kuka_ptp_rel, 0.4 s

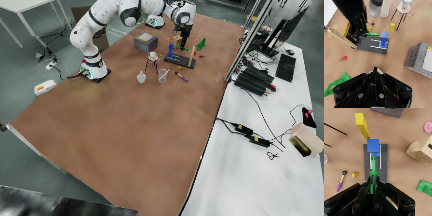R joints 27 50 29 -71 -25 116 -129, 519 21 140, 0 0 -100, -13 99 0, 23. L joints -27 -5 -14 -145 -26 156 54, 394 178 205, 13 -33 -94, -95 -32 -2, 0. Camera 860 -1147 876, -22 54 -81, 89 46 7

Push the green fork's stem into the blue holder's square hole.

R: GRIP(0.3)
L: PTP_REL {A1 0.07, A2 0.22, A3 0.03, A4 0.25, A5 0.23, A6 -0.31, A7 0.08}
